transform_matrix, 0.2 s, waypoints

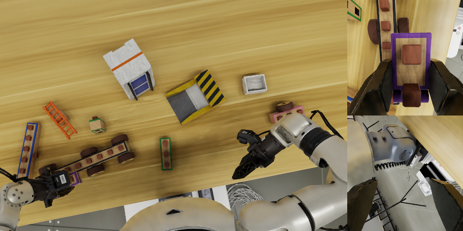R 103 -176 138, -44 69 -57, 30 -49 -82, 63. L 157 264 108, 9 -41 -91, -98 -19 -1, 31. Camera 126 -11 894, 19 -4 -98, -18 -98 0
right matrix: 0.848 0.301 -0.435 0.103 0.529 -0.487 0.694 -0.176 -0.003 -0.820 -0.573 0.138; gripper: 0.063
left matrix: 0.173 -0.981 0.086 0.157 -0.893 -0.193 -0.406 0.264 0.415 -0.007 -0.910 0.108; gripper: 0.031

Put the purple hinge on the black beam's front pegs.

right matrix: 0.849 0.301 -0.434 0.103 0.529 -0.487 0.695 -0.176 -0.002 -0.820 -0.573 0.138; gripper: 0.064
left matrix: 0.179 -0.980 0.088 0.158 -0.896 -0.199 -0.397 0.277 0.407 -0.008 -0.913 0.108; gripper: 0.000
